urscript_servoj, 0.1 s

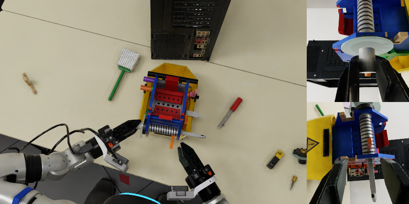R joints -35 -86 78 -45 -23 16 -37, 242 -52 159, 67 74 -1, 8 -6 100, 42. L joints -38 86 -70 -43 22 17 31, 267 72 168, 74 -67 0, 0 0 -100, 18. Camera 81 -28 942, 31 10 -95, 30 -96 0
servoj([-0.6181, -1.5010, 1.3539, -0.7773, -0.4095, 0.2817, -0.6454]) # right
rq_move(125) # right
servoj([-0.6708, 1.5062, -1.2222, -0.7543, 0.3794, 0.3040, 0.5363]) # left
rq_move(199) # left

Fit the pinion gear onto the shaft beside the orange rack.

servoj([-0.5398, -1.6094, 1.3692, -0.7939, -0.2785, 0.2030, -0.7583]) # right
rq_move(123) # right
rq_move(255) # left
